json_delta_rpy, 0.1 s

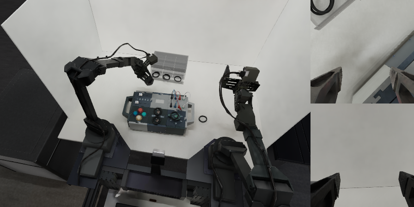R 293 -285 373, 100 4 -3, 4 -100 -6, 67. L 366 132 150, 29 -28 -92, -71 -70 -1, 55. Camera -340 -30 976, 55 9 -83, 16 -99 0

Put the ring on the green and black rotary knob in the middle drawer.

{"left": {"position": {"x": -13.3, "y": -1.8, "z": 1.8}, "rotation": {"roll": 0.0, "pitch": -0.1, "yaw": -1.0}, "grip": 0.91}}
